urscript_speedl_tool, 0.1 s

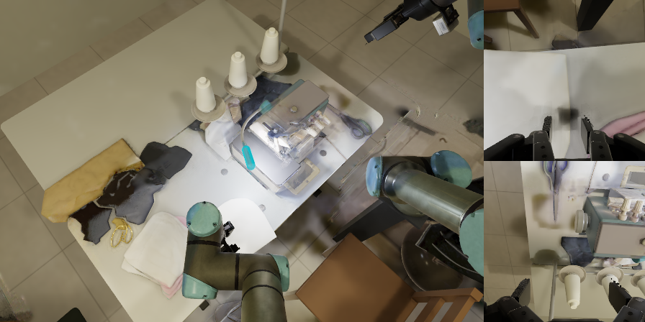R 347 555 642, -33 88 34, -70 1 -72, 88. L -82 944 170, 0 100 0, -79 0 -61, 36. Camera 975, 0 90 43, 100 0 0

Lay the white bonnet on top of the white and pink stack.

speedl(in_tool([0.000, 0.000, 0.000, 0.00, 0.00, 0.00]), a=5) # right
rq_move(0) # right
speedl(in_tool([-0.002, -0.003, 0.021, 0.00, 0.00, 0.00]), a=5) # left
rq_move(160) # left
